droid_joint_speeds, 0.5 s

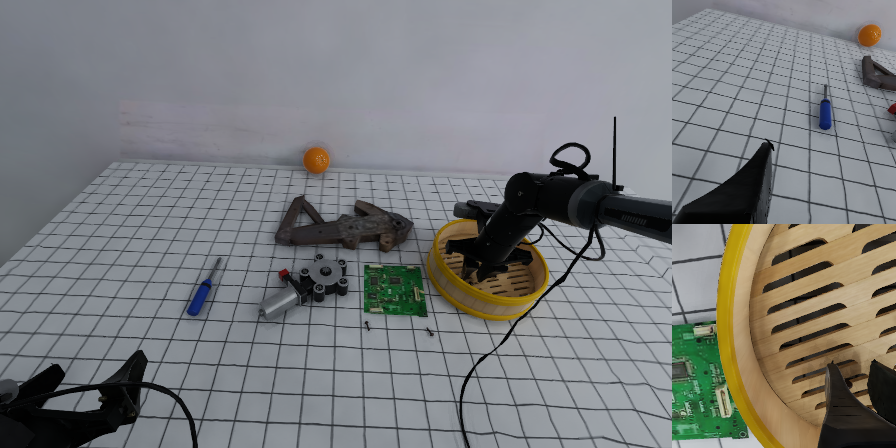R joints 4 111 -79 5 53 11, 404 -255 42, 11 1 -99, -13 -99 -2, 21. L joints 2 0 1 1 23 -14, 173 307 123, 94 4 -35, 11 -98 18, 100. Camera 23 30 512, 74 -2 -68, 1 -100 4

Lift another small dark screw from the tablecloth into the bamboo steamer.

[0.00, -0.02, -0.04, -0.01, 0.07, 0.01, 0.78, 0.00, 0.00, 0.00, 0.00, 0.00, 0.00, 0.00]
